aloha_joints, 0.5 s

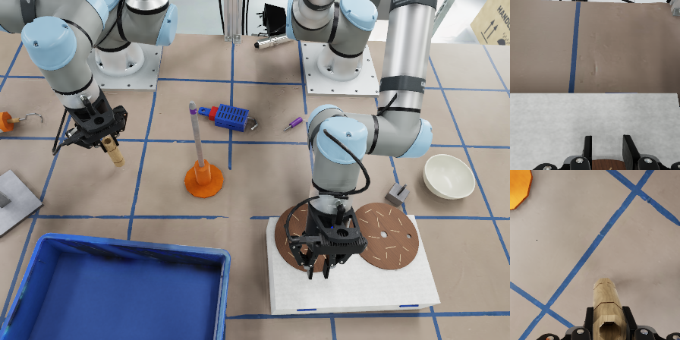R joints 83 -95 126 -121 -90 -45, 413 -294 128, 0 0 -100, 60 -80 0, 29. L joints -95 -118 -98 -24 92 -6, 723 183 130, 50 1 -87, 1 -100 0, 30. Camera 878 10 813, -50 6 -86, 2 100 6
[-1.660, -2.063, -1.710, -0.420, 1.614, -0.109, 0.34, 1.445, -1.667, 2.194, -2.109, -1.572, -0.780, 0.33]

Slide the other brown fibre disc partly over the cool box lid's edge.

[-1.660, -2.044, -1.694, -0.453, 1.614, -0.109, 0.34, 1.445, -1.667, 2.194, -2.109, -1.572, -0.780, 0.00]
